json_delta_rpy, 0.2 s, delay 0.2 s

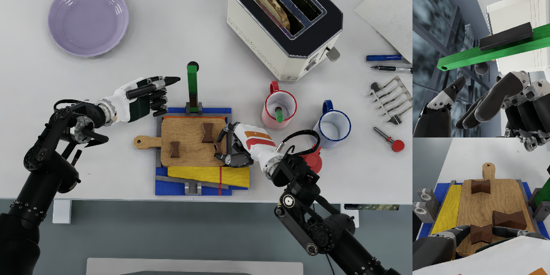R 416 -57 61, -1 85 -53, 100 1 0, 24, tips -50 108 195, -57 155 213, -54 106 159, -75 108 152, -95 111 146. L 538 37 165, 55 -80 26, 37 -5 -93, 42, tips 34 105 189, 38 179 197, 42 129 142, 58 138 132, 77 145 123. Camera 166 -37 1260, 22 1 -97, 3 -100 0

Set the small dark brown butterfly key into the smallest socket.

{"right": {"position": {"x": -0.8, "y": -0.7, "z": -5.3}, "rotation": {"roll": -2.9, "pitch": 0.1, "yaw": 0.0}, "grip": 0.00}, "left": {"grip": 0.41}}
